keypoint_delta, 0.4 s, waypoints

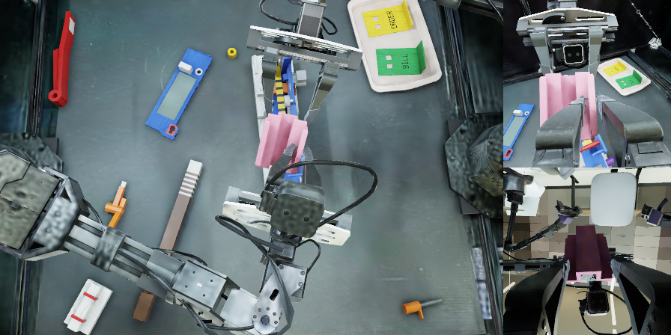R 45 585 216, -22 37 -90, 98 5 -21, 40. L 58 578 164, 23 23 95, 97 3 -24, 6. Camera 874, -1 97 24, 100 1 0

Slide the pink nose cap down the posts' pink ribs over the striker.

R499501497505500499496500501 L500500500494500501507500498
